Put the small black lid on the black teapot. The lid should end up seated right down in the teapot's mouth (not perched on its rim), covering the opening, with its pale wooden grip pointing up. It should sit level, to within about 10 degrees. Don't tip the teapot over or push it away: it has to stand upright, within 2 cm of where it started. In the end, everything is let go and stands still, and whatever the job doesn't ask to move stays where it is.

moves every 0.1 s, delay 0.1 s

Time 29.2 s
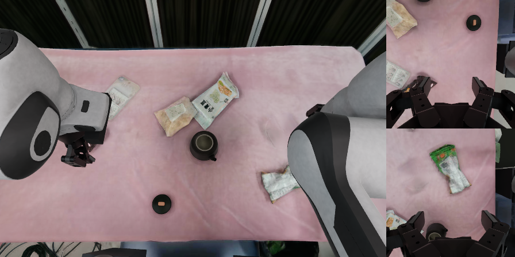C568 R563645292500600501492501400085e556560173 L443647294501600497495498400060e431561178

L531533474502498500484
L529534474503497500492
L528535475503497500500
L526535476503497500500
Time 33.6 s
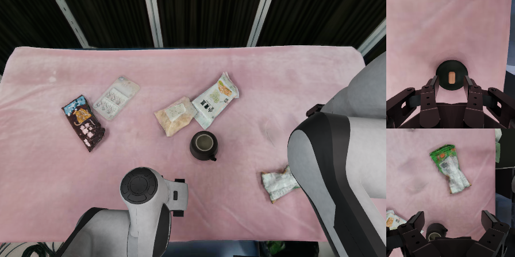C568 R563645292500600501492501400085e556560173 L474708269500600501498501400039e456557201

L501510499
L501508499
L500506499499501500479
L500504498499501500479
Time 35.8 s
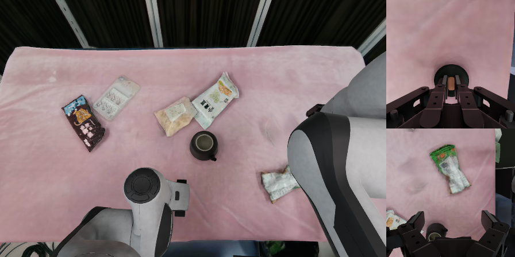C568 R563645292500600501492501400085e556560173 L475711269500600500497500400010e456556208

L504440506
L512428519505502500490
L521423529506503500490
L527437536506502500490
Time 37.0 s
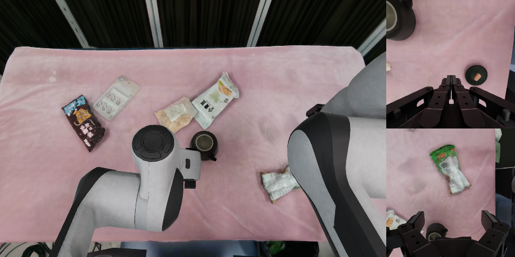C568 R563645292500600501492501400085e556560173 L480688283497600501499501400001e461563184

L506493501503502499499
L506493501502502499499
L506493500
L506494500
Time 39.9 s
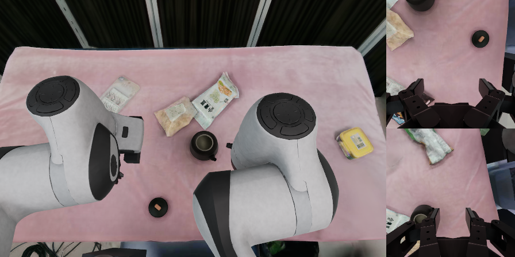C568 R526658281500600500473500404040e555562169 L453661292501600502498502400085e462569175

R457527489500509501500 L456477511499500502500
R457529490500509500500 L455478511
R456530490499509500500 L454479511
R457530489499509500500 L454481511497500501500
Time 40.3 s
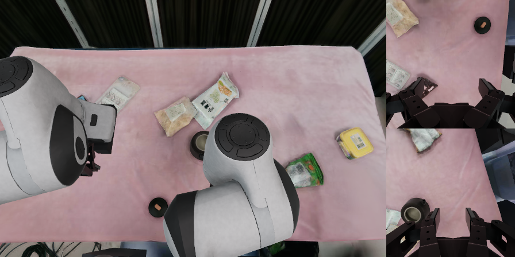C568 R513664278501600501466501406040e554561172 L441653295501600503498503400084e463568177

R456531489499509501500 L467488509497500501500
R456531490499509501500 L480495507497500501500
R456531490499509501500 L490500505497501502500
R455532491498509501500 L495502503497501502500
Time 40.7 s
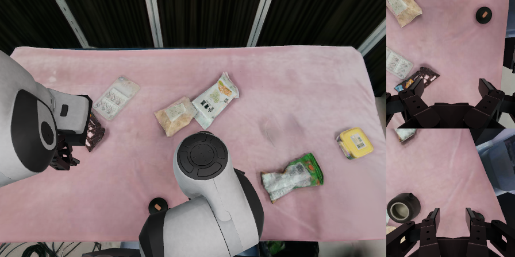C568 R502672274501600502459502409040e552559178 L432649297502600503498503400084e464566181

R454533491498509502500 L496502502497501502500
R454533491497509502500 L496502502498500502500
R456536491497509502500 L496502502
R458537492497509502500 L497502502
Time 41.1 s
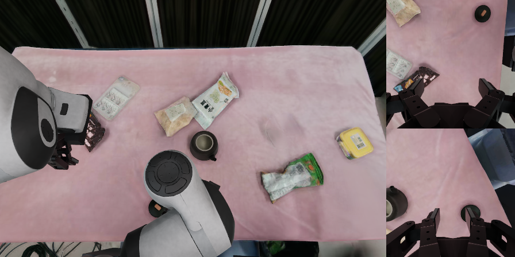C568 R490681270501600503453503412040e548556186 L431649297501600501497501400084e463565182

R462537494497508501500 L498501502
R471529497497506501500
R475526498497506501500
R478524500498505502500
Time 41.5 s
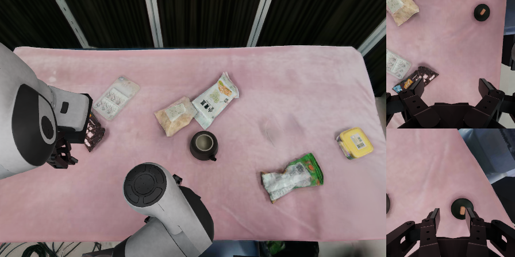C568 R481689267501600502448502415040e543554198 L431650297500600500497500400084e463565183

R480522500499505501500
R482521498498504502500
R484518498498504502500
R486515498498504502500
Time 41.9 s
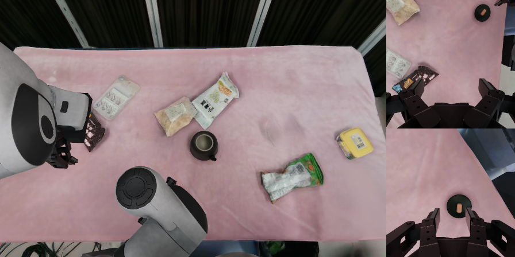C568 R477694267501600502445502417040e541554208 L431649297500600500498500400084e463565183

R488513499498503501500
R488512498498503501500
R488512498498503502500
R488512498498503502500
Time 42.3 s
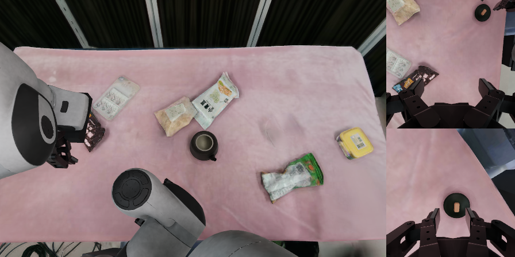C568 R475697267502600502443502418040e541554215 L431649297500600500498500400084e463565183

R491510498498502502500
R493507499498502502500
R494505500
R496504501
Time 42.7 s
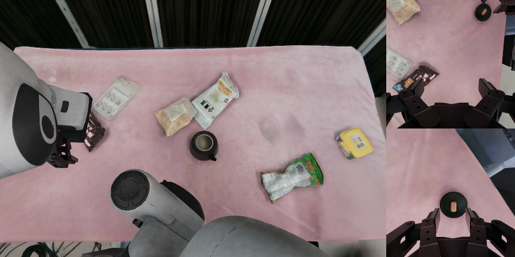C568 R473699266501600501442501419040e541555220 L431649298500600500498500400084e463565183

R496503500
R497503500
R497503500
R498502500
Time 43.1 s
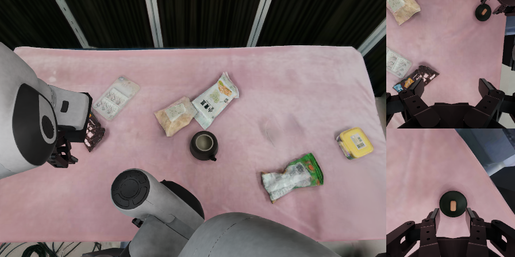C568 R473700266500600501441501419040e541555221 L431649298500600500498500400084e463565183

R498501499
R499501499
hold
hold
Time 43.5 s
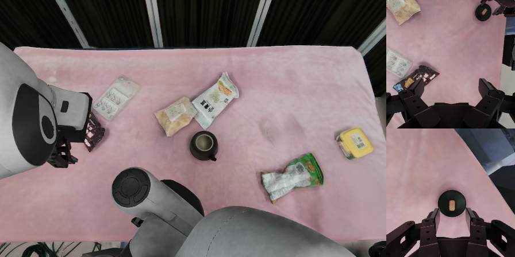C568 R472700266500600500441499419040e541555223 L431649298500600501498501400084e463565183

hold
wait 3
R501508501
R501515501501501499500
R500521500500502500500
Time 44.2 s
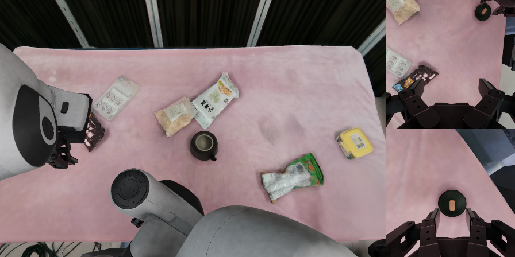C568 R472701267500600501441501419040e541556224 L431649297500600501498501400084e463565183

R500523498498503501500
R499522497497503501500
R498519497497502501500
R497515498
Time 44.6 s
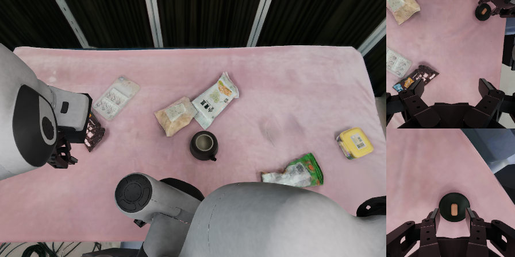C568 R473706267500600502440502420040e542558232 L431649297500600501498501400084e463565183

R496513500e490507512
R497511501499501500500e489505507
R497510501
R497508500
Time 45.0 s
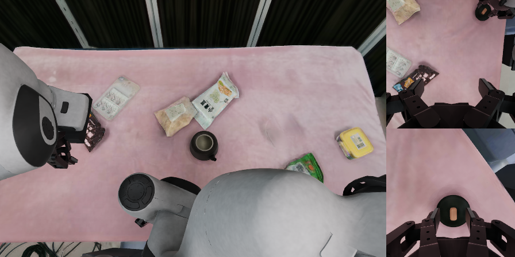C568 R473709266500600500439500421040e540559236 L431649297500600501498501400084e463565183

R498505501500501500479
R498504502500501500479
R498503503500501500482
R498502503500500500491
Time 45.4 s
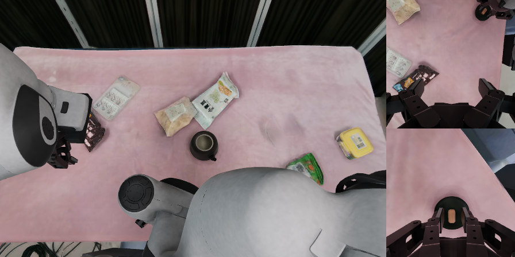C568 R473711266500600500438500421023e539560237 L431649297500600501498501400084e463565183

R498501502
R498501502
R499501502
hold
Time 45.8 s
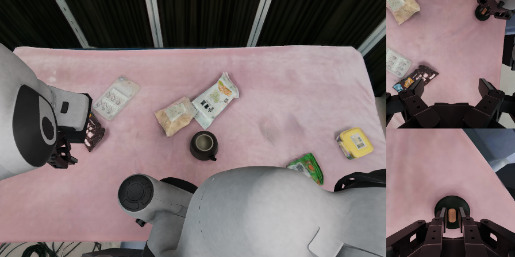C568 R472711266500600500438500421019e539560238 L431649297500600501498501400084e463565183

hold
hold
hold
R500500500500500500481
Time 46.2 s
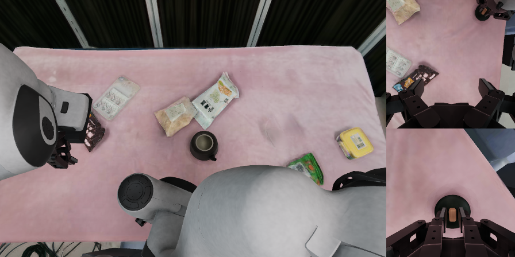C568 R472711266500600500438500421019e538560238 L431649297500600501498501400084e463565183

R500500500500500500481
R500500500500500500485
R501501499499500500490
R501501499499500500490
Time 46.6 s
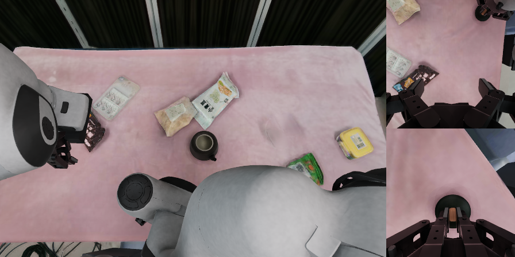C568 R472711267500600500438500421010e538560238 L431649297500600501498501400084e463565183

R501501499499500500490
hold
hold
hold
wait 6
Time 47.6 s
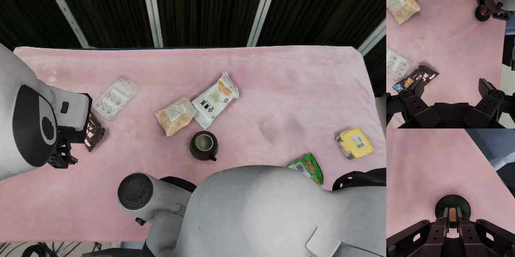C568 R472711267500600500438500421010e538560238 L431649297500600501498501400084e463565183

hold
hold
hold
hold
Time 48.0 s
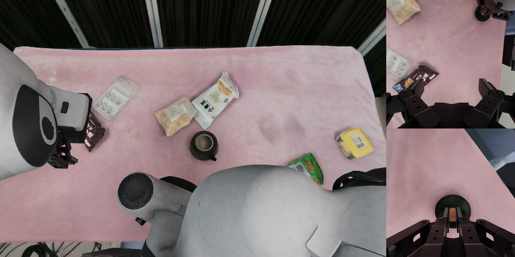C568 R472711267500600500438500421010e539560238 L431649297500600501498501400084e463565183

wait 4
R501491499
R501481499
R503459501
R506439505503499498490
R518427518506498496490
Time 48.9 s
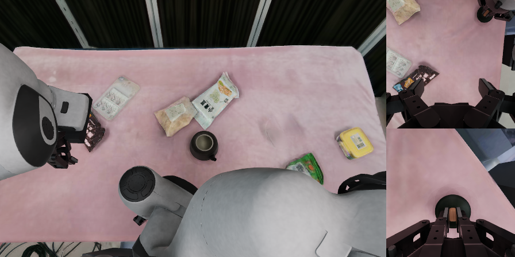C568 R470708265496600494437493423010e540559234 L431649297500600501498501400084e463565183

R528424529508498495490
R535439537509498495490
R537455540507499496490
R537471540505499497490
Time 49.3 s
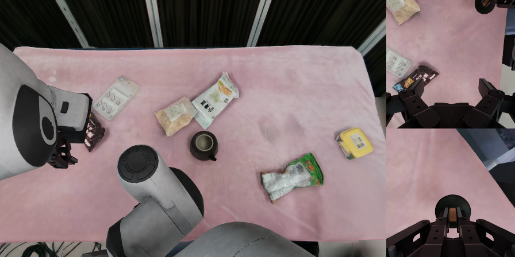C568 R475690273497600497438496421010e542554213 L431649297500600501498501400084e463565183

R536483539502500497490
R534489538
R532491538
R529493539
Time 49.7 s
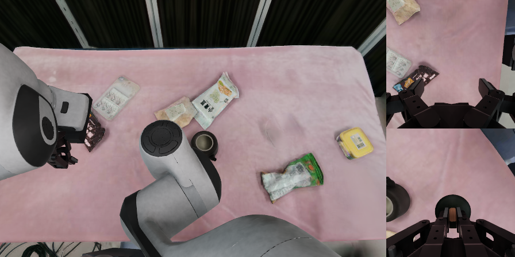C568 R486687285498600499438498422010e544554211 L431649297500600501498501400084e463565183

R527494540
R527495540
R526498541
R526501541
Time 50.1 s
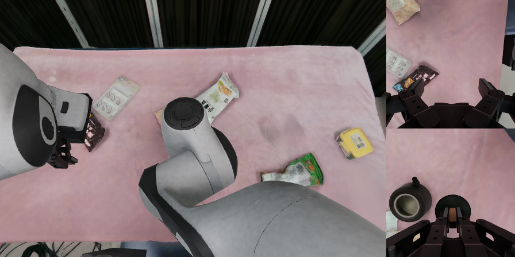C568 R495687297499600499438499422010e545554217 L431649297500600501498501400084e463565183

R523503539
R516501530
R511502527
R508502524
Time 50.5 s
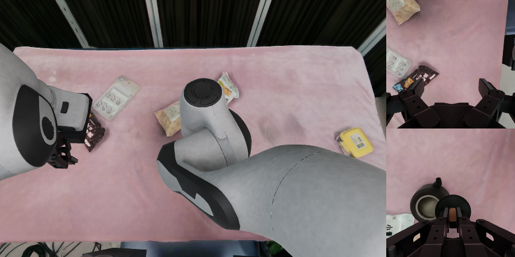C568 R503689306499600498437498422010e548555225 L431649297500600501498501400084e463565183

R507502522503498499490
R507501521503499499490
R506500519503499499490
R505499518503499498490
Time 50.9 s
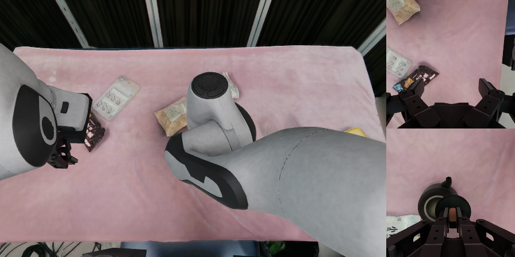C568 R506692310499600497438497422010e550556231 L431649297500600501498501400084e463565183

R503497517504499498490
R503497516504499499490
R503496516504499499490
R503496515504499498490
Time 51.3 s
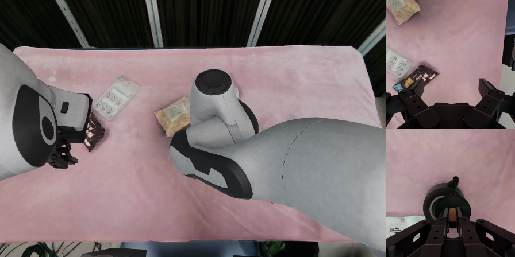C568 R508694313499600497438497422010e551557234 L431649297500600501498501400084e463565183

R502495514504499498490
R500494512504499498490
R499493510504500498490
R499492509504500498490
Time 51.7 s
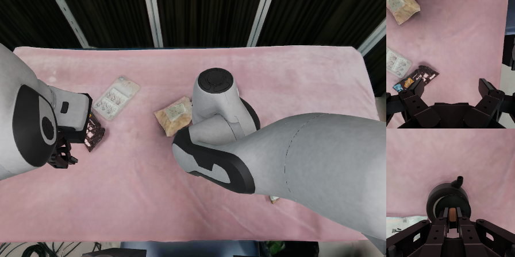C568 R509695314499600497438497421010e552558236 L431649297500600501498501400084e463565183

R499491509504500498490
R499491509504500498490
R499492507503500498490
R499494504
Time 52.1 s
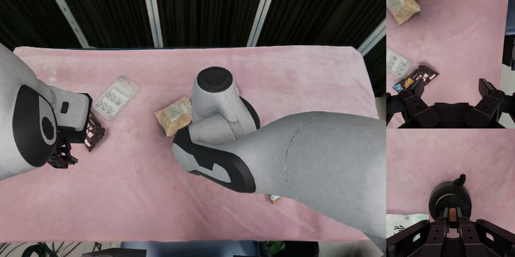C568 R509694316499600498439498421010e552558236 L431649297500600501498501400084e463565183

R499496500
R500497498
R501498498
R502498498
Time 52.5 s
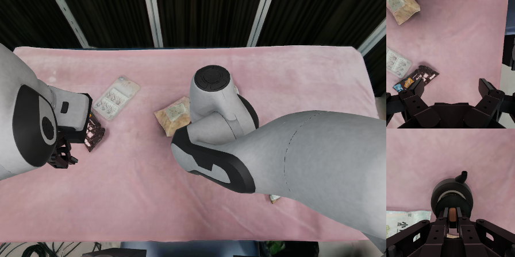C568 R508693317500600500439500421010e551558236 L431649297500600501498501400084e463565183

R502498498
R502499497
R502500497
R502501497
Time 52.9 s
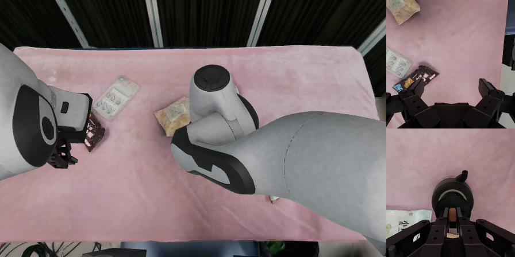C568 R508693317500600500439500421010e551557236 L431650297500600501498501400084e463565183

R502501497
R501500498
hold
hold
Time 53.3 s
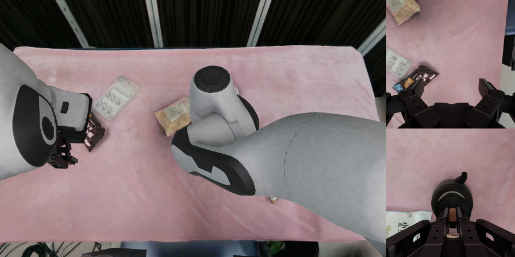C568 R508693317500600500439500421010e551557236 L431650297500600501498501400084e463565183

hold
R500504500
R500509502
R500509502
R499511502
R497512503
R496514503
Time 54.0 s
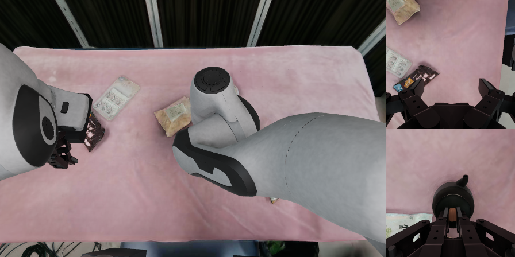C568 R509693316502600500439501421010e551557235 L431650297500600501498501400084e463565183

R495514503
R495514504
R494513505501501503490
R494512506501501503490
